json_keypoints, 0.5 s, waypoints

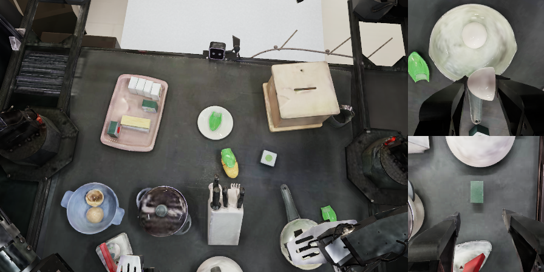R 311 -98 100, -3 44 -90, 100 5 -1, 50. L 189 227 74, 1 1 -100, 37 -93 0, 27. Camera 168 -21 748, -29 0 -96, -6 100 2
{"right": {"points": [315.2, -150.9, 207.5, 276.3, -99.8, 100.2, 346.2, -96.2, 99.4]}, "left": {"points": [187.2, 225.9, 193.7, 197.4, 204.6, 73.7, 179.9, 248.5, 73.7]}}

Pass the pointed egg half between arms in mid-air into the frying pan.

{"right": {"points": [310.1, -138.5, 182.4, 276.1, -90.0, 73.3, 339.4, -89.0, 72.4]}, "left": {"points": [187.6, 228.2, 166.2, 194.3, 215.6, 46.1, 182.9, 243.4, 46.3]}}
